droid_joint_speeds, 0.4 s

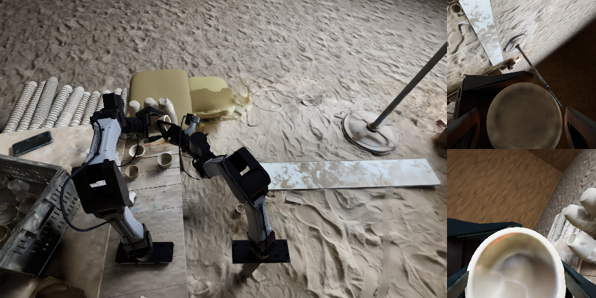R joints 37 112 57 65 -13 62, 407 151 737, 62 76 18, 49 -20 -85, 67. L joints 13 97 86 -52 57 -82, 402 155 740, 42 -76 -49, 83 11 55, 80. Camera -187 -48 1427, 57 -3 -82, -2 -100 2

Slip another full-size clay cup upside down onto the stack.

[0.00, 0.00, 0.00, 0.00, 0.00, 0.00, 0.35, 0.00, 0.00, 0.00, 0.01, 0.00, -0.01, 0.27]
